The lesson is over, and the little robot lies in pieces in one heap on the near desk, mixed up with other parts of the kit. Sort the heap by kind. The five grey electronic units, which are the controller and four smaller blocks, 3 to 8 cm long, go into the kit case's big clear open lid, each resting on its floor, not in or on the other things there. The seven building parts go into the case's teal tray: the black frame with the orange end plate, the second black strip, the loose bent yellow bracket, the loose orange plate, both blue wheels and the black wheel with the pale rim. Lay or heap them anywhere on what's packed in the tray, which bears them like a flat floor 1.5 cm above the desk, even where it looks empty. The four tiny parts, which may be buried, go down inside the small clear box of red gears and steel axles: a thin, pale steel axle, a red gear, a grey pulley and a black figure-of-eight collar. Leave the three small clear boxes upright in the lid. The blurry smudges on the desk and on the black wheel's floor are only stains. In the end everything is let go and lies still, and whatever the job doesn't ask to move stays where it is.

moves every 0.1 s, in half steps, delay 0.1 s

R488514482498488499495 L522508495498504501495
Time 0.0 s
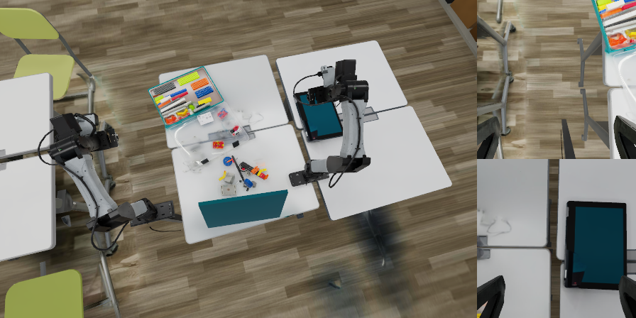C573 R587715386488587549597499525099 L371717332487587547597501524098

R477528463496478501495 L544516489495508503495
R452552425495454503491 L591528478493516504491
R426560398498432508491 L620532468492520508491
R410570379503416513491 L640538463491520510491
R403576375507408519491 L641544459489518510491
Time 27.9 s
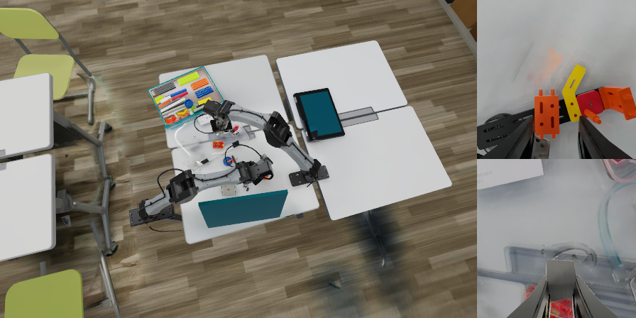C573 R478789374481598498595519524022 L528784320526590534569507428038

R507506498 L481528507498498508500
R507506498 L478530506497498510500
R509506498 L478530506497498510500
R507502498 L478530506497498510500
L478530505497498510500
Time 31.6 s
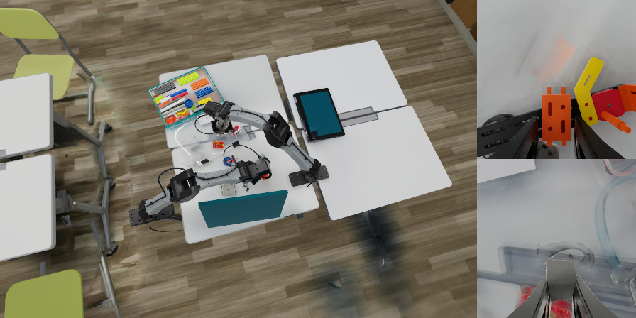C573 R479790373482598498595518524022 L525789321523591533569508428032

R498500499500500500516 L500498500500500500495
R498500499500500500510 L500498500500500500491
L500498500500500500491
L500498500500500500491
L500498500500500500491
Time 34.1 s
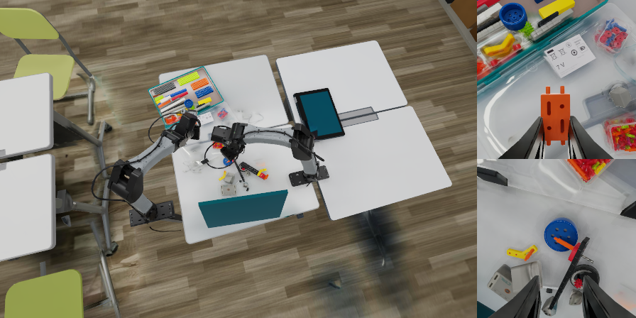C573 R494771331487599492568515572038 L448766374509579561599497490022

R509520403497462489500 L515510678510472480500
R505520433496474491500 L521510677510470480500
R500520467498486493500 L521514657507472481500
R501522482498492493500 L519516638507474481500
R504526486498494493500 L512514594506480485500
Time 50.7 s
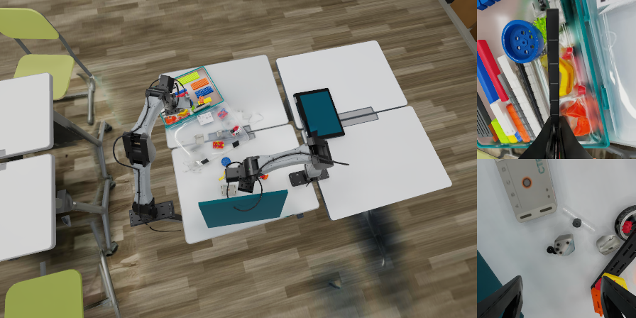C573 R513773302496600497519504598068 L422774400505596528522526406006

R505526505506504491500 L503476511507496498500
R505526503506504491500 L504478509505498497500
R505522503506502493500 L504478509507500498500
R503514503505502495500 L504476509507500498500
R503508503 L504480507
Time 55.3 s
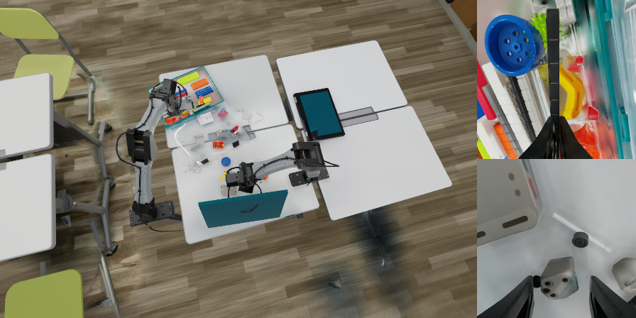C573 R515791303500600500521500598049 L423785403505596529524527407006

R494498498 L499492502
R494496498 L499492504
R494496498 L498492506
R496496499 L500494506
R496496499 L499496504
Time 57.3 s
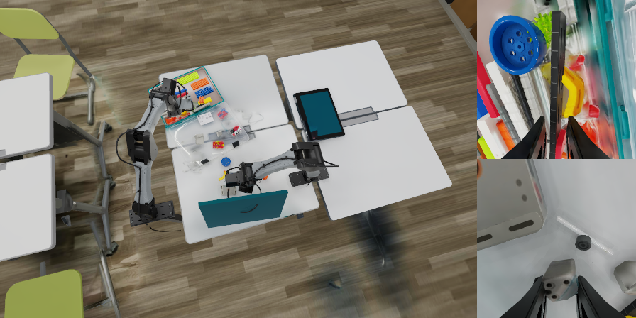C573 R514791302499600500520500598028 L423784403505596529524527407020

R500500500500500500495
R487470509499502504495 L500466500504500499500
R475440516499502510506 L501430502509500498500
R486418546500504506500 L512418464502504499500
R506408572502506501500 L525406430498510499500
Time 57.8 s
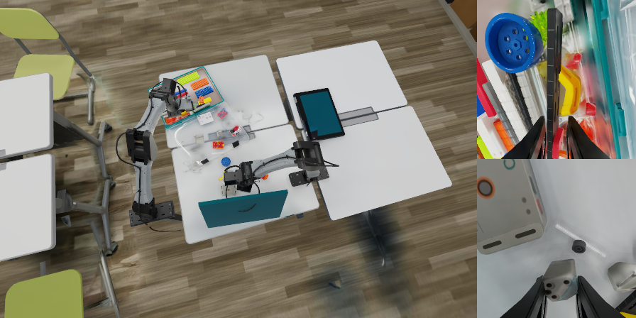C573 R512787304499600500522501598028 L422783402505596527524525406020

R505416621503516505500 L557414385497520497500
R494432654505522512500 L588432356495530495500
R490456677507528514500 L617454341494538492500
R489470681507528512500 L624466338492540492500
R470480676508528510500 L624472345490538489500
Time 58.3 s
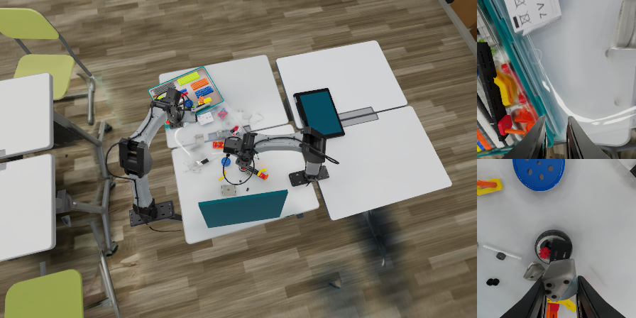C573 R511776333496600501541501591028 L433775376509598519512518402020

R454494672506528508500 L626474353491536487500
R440508662505530503500 L640476363491536485500
R429508657503532503500 L648480370491534485500
R426506638503530505500 L657484382492532483500
R429506620502528507500 L662486390490530483500
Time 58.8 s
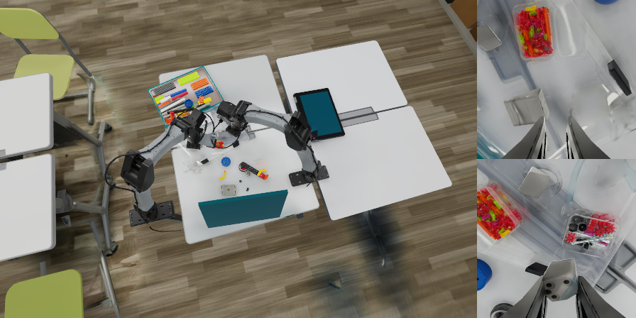C573 R498776370489599506561502579028 L461774349517598507485510402020

R452504580501524504500 L668488404488530482500
R467502553501518502500 L679494419488530482500
R487500526500512500500 L681502426488530482500
R497500510501508498500 L681504428488528484500
R506502502499506498500 L664500436488526484500
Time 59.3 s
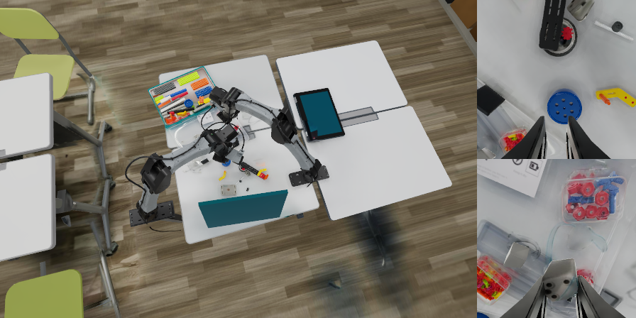C573 R488776385487599508569503572028 L496775332528596497463507407020

R506502500499506496500 L647496444490524485500
R506504500499506496500 L604494457491516487500
R506504500499506496500 L573492466494512490500
R506504500 L540490473495506495500
R504502501 L524490479497504497500
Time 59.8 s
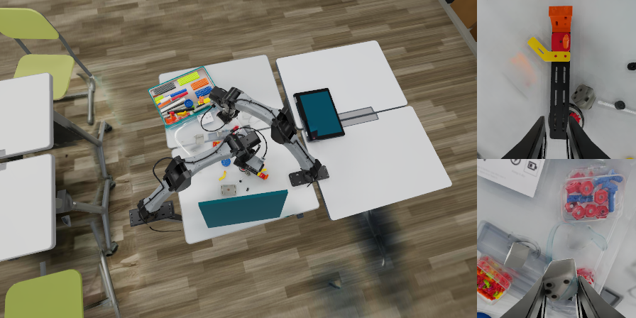C573 R488777385488599508570503571028 L519776326533594489452506412020

L515490481
L513492481
L511494480
L511496480
L509496482
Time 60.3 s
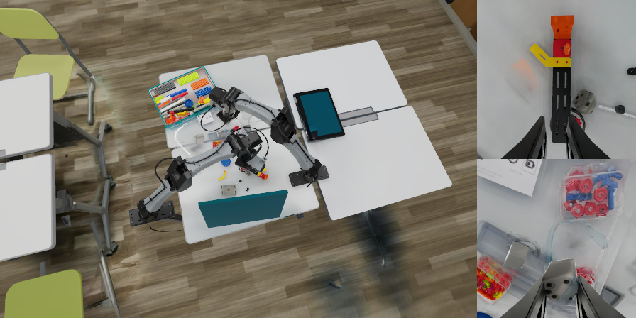C573 R489777385488599507571503570028 L520776325534593488452506413020

L507496489
L503498497
hold
hold
hold
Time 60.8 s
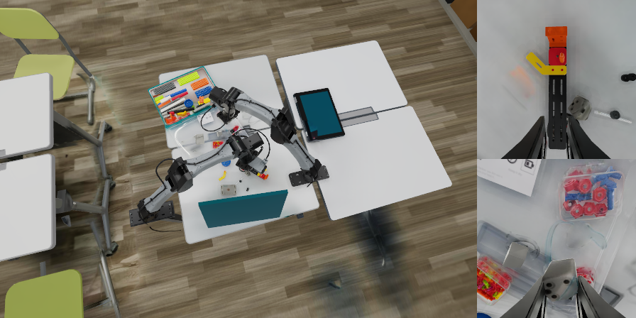C573 R489777385488599508571503570028 L522775323534593487451505413020

R505534495497500495500 L501534488499502504516
R511570490494498492500 L504568476496502507516
R511586489492498490500 L507588473496502509508
R516588486491498487500 L505598472495502511500
R511566489494498492500 L503580482496500509500
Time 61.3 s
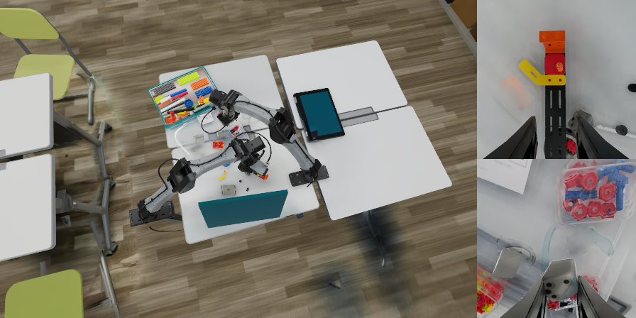C573 R489784385491599507571502570028 L524782321534593486450505414035

R508544494 L501562488498498508500
R501518498500500500500 L500546492
R495502503501500502500 L498542491
L496538493
R498504501 L493534494
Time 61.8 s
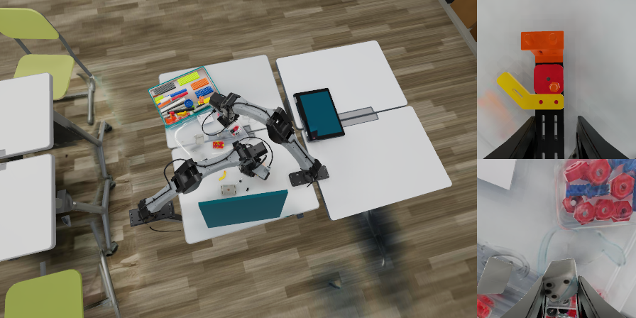C573 R489789385491599506571502570028 L527791319533593485450503413035

R498504501 L493532496
L494526498501500502500
R498504501 L500510506502500499500
L501496513505498497500
L499496512
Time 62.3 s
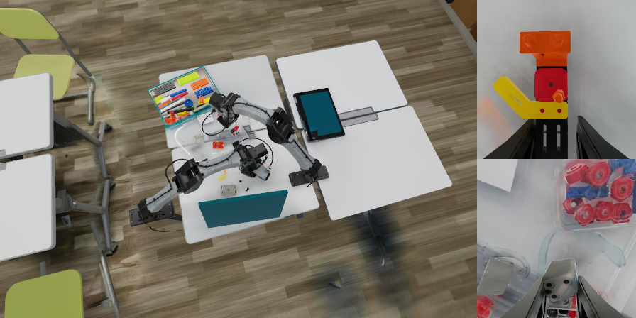C573 R489789385491599506571502570028 L528793319533593485450504413035

R502504499 L499498510
R502504499 L497498510
R503504497 L497498510
R503504497 L497498510
R505504497 L497498510
R503504497 L496498509
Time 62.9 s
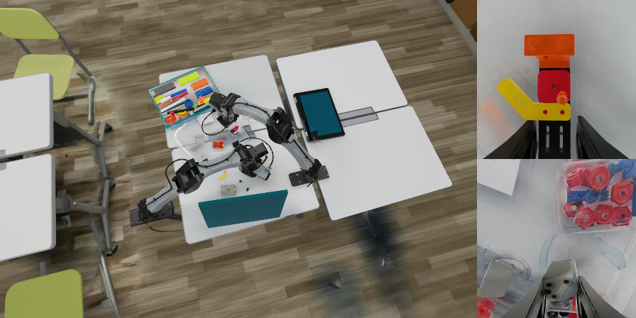C573 R488789386490599507571502570028 L528793319534593485450505413035

L494498507
L495500505
L495498503
L496496501
L498496501
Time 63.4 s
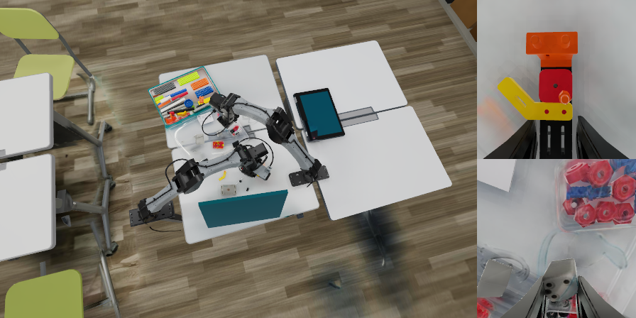C573 R489789385491599506571502570028 L528793320534593486450505413035

L498496501
L498496501
L498496501
L498496501
L498496501
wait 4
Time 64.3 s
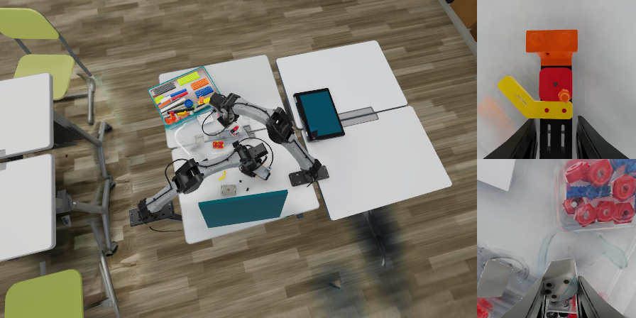C573 R489790385491599506571502570028 L528793320534593487450505413035

hold
hold
R500498500499500502516 L500498500498500499495
R500498500499500502516 L501498498498500499495
R500496500499500502509 L502498499498500499491
R498494499 L502496501499500498491
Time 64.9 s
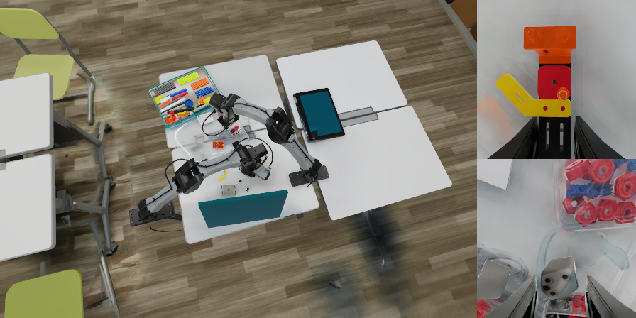C573 R489790385491599506571502570043 L528793320533593486451505413030

R498492499 L504496501501500498491
R498492499 L504496501501500498491
R498492501 L504496501501500498495
R498492501 L504496501501500498495
R495458505505500505500 L511460511503500490495
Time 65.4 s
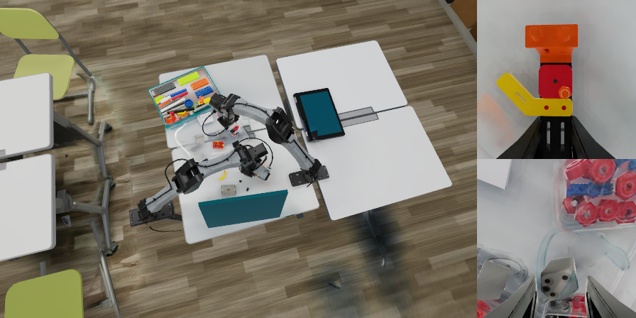C573 R489790385491599506571502570043 L528793320533593486451505413024

R490424506508500510500 L517424521506498485506
R529414483505500505500 L492402531506490487500
R564412463501500502500 L466386541507484489500
R611432434 L410406559505464497500
R633460419 L359446570502446509500
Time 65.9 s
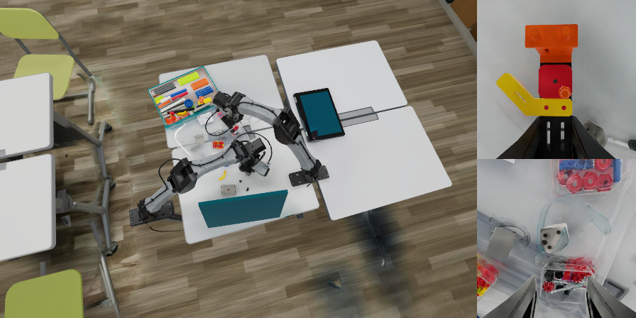C573 R496780380491599507571502570043 L524781323538592490455509411024

R645478404 L331482582502434515500
R643482397 L324496586502428517500
R606484373 L327494584505428514500
R574488354 L330490585508428510500
R515498334 L336488595509426506500
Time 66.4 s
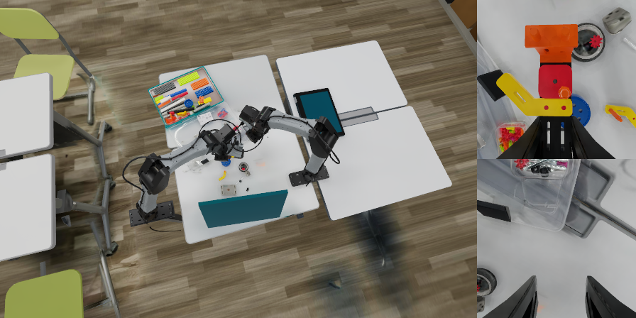C573 R525774358490599506571503571043 L490774339531595507496509400024

R483506330 L338492602509426506500
R450512338501510498500 L344496614510426503500
R435514346503516497500 L349500617510426501500
R427514371503520497500 L356500623511426499500
R421510392504520499500 L361500627512428495500
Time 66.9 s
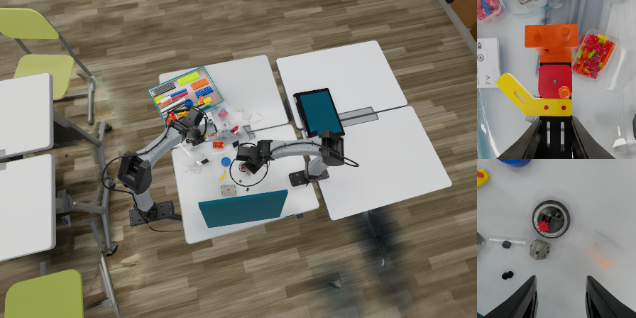C573 R519775320490599504565504576043 L457772362522594527544515412024

R438504430506520502500 L370500637515428491500
R456502455506516500500 L380504650515430490500
R475502483506512500500 L388512658514430487500
R483502495506508500500 L389518661514432485500
R490502499507504498500 L392518664518432480500
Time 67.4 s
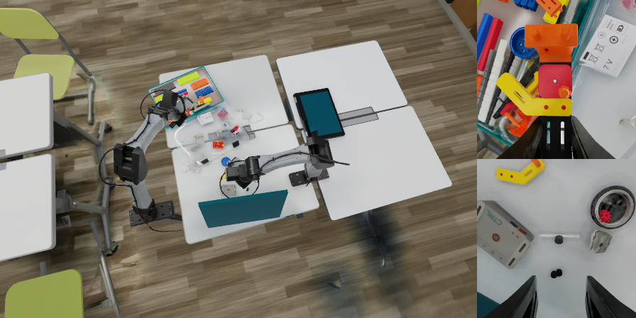C573 R510776307489599505570504571043 L430769391512588547581518444024

R492502500505502497500 L394518666518434478500
R490502499 L406520651516440477500
R489502501 L417522633514446477500
R492504500 L442524592509460482500
R496502501 L461526562506472487500
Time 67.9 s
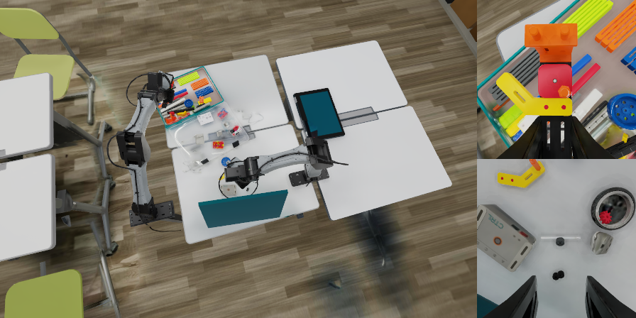C573 R509776307489599506572503570043 L411768422503579562598511481024

L479526534502482494500
L489526520499490498500
L491530510496494499500
L491532510496496501500
L492532508
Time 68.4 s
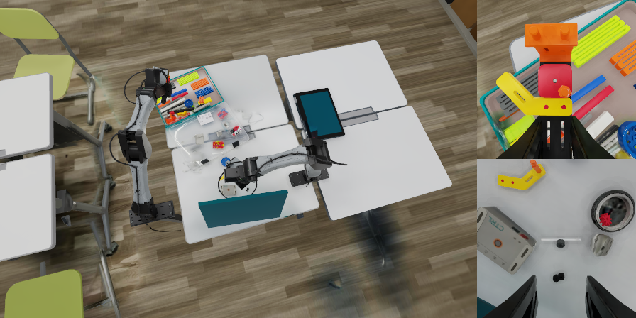C573 R509776307490599507572502570043 L408767427502577564599506489024

L492532508
L491530504
L491518504
L493504502
L497496503
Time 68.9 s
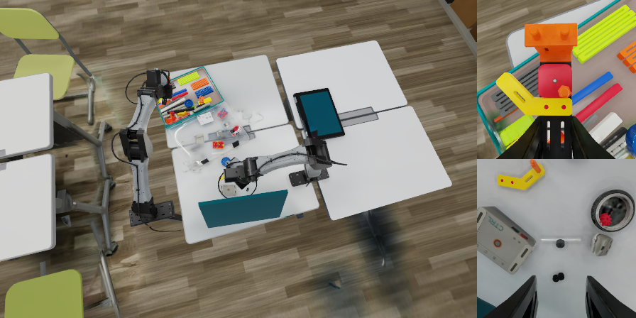C573 R509776307490599507572502570043 L407772427501578562599507490024

L499494502
L502496501
hold
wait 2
R503530503501500498495 L502536492496500501500
R505560505502500494495 L502570486492500500500
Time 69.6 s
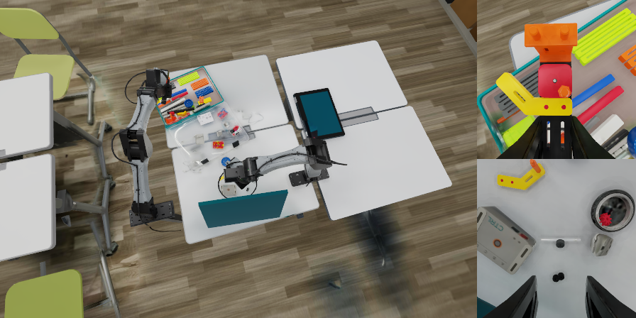C573 R509776307490599507572502570042 L407771428500578563599507491024

R508580508502500492491 L503596482487500501500
R520588511503502490491 L503606480487500501500
R520572511502502492493 L504590486490500499500
R517558513502500494500 L504580485490500499500
R515546512 L506558487494500500500
